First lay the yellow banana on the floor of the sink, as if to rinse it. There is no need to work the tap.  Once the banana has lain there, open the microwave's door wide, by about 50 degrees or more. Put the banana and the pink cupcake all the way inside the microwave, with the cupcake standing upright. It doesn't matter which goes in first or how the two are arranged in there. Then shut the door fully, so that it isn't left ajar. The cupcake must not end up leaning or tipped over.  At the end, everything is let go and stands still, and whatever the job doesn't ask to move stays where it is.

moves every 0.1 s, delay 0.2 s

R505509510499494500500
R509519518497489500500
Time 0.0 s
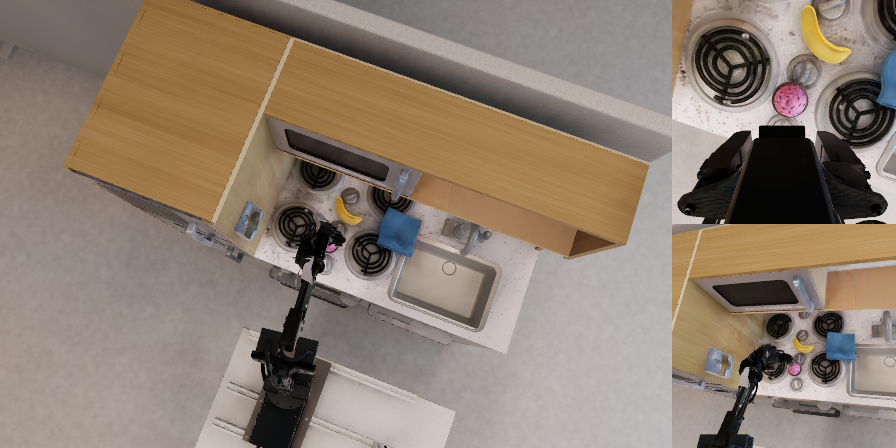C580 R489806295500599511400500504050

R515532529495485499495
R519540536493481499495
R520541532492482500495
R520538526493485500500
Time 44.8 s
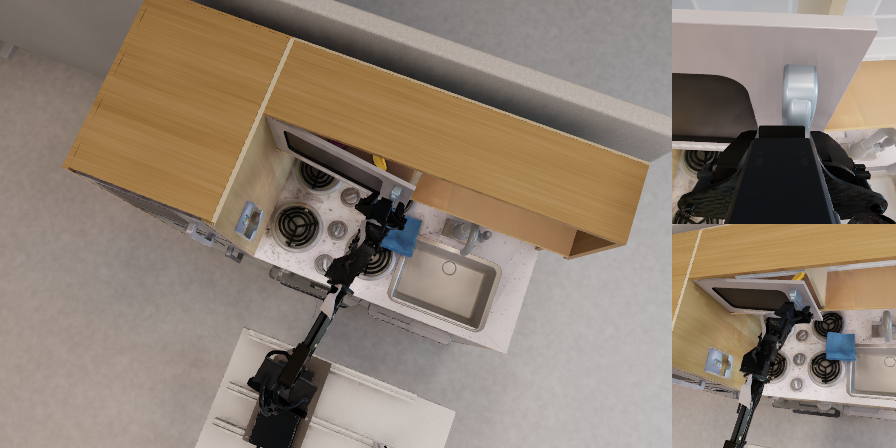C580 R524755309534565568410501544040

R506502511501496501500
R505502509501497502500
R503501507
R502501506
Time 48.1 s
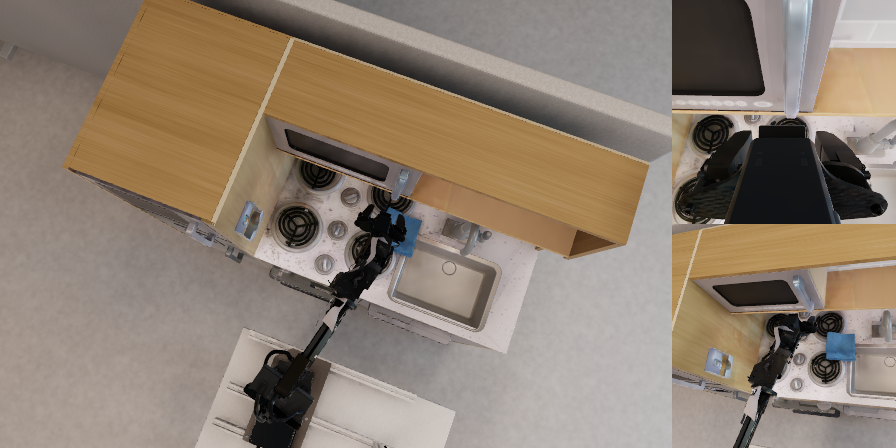C580 R522760302525566570406498535050

R500491496502501498500
R501491496502501497500
R500491496502501497500
R500493497
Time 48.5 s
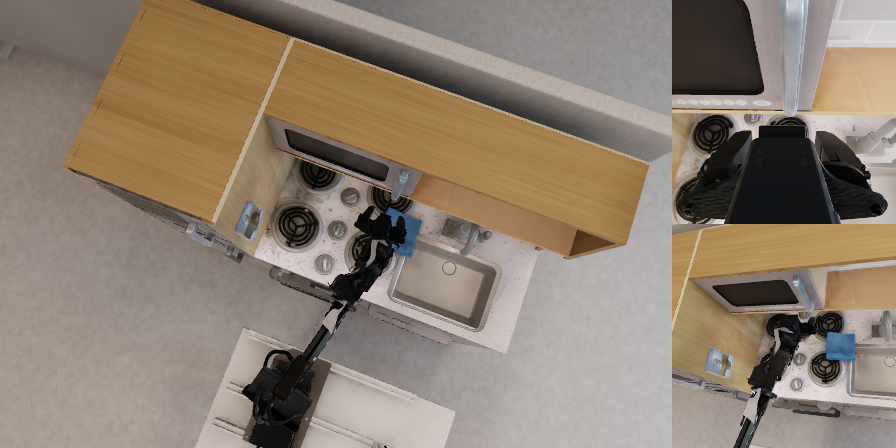C580 R522759301525566571407498536050

R501497498
R501499499
hold
hold
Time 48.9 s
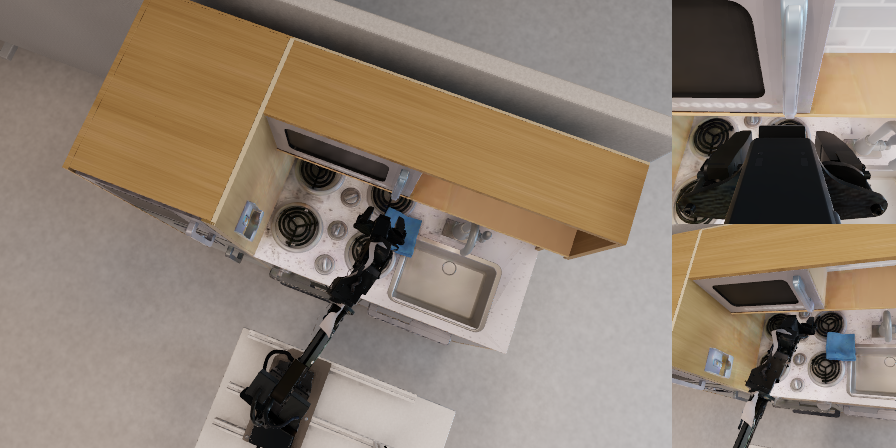C580 R521757300527564572407499536050

hold
hold
hold
hold
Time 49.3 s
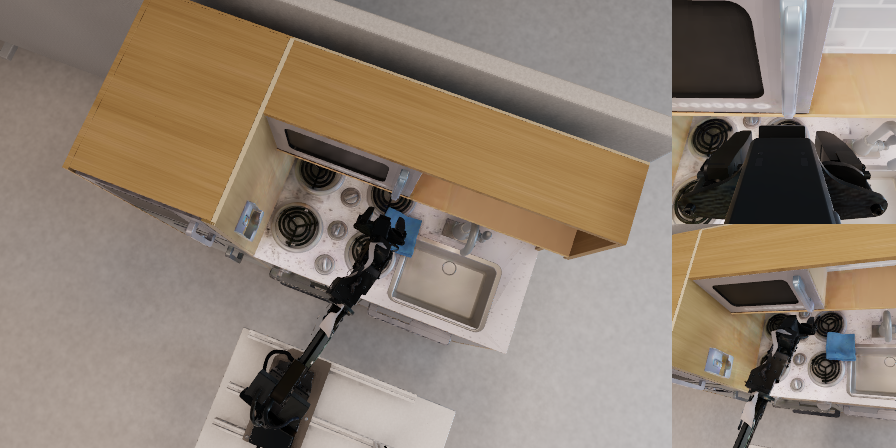C580 R521757300527564572407499536050

hold
hold
hold
hold
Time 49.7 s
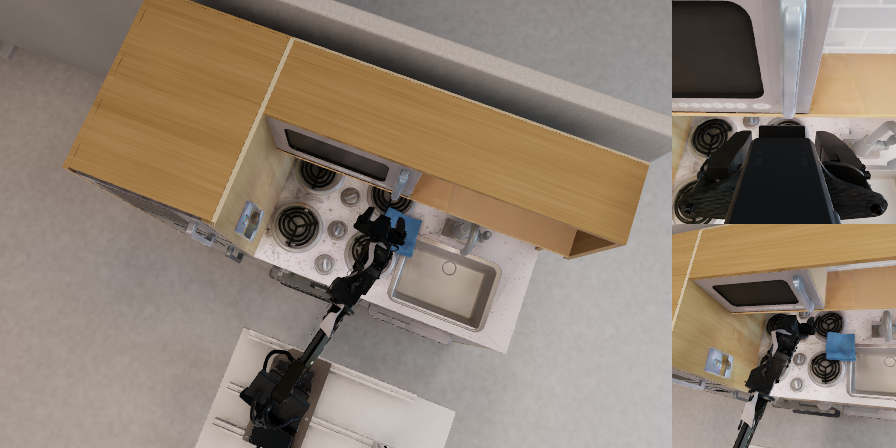C580 R521757300527564572407499536050

hold
hold
hold
hold
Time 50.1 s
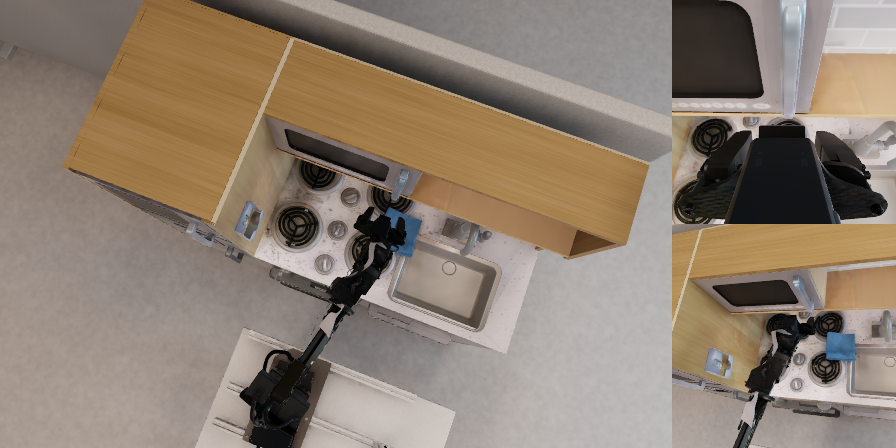C580 R521757300527564572407499536050

hold
hold
hold
hold
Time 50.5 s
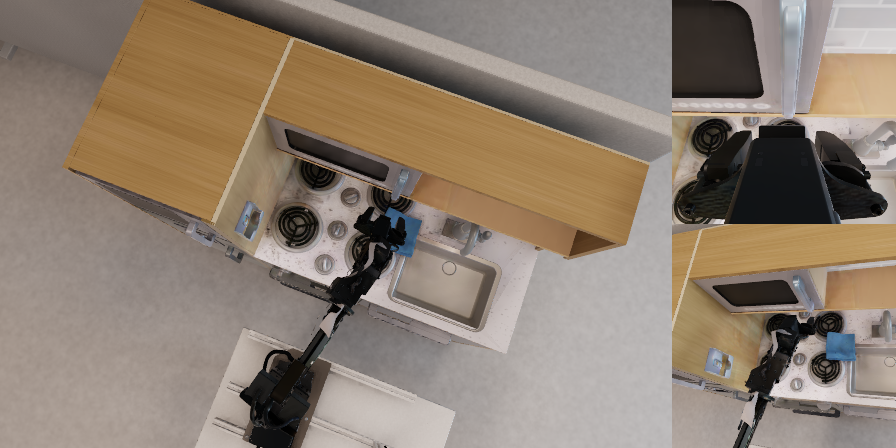C580 R521757300527564572407499536050

done
